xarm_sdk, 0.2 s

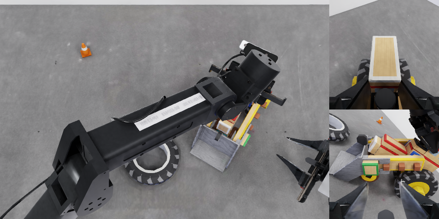R 258 -269 120, 64 72 -27, 73 -45 52, 39. L 420 -207 163, 70 -44 -56, -54 -84 -2, 31. Camera -3 2 716, 51 0 -86, 1 -100 1
right.set_servo_cartesian([258.4, -269.1, 119.7, 117.7, -54.1, 115.4])
right.set_gripper_position(380)
left.set_servo_cartesian([420.3, -206.8, 162.5, -178.4, -55.8, -34.3])
left.set_gripper_position(304)

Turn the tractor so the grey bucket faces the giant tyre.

right.set_servo_cartesian([242.2, -278.9, 129.3, 117.4, -54.5, 114.1])
right.set_gripper_position(378)
left.set_servo_cartesian([403.7, -212.9, 200.0, -179.0, -57.6, -43.6])
left.set_gripper_position(0)
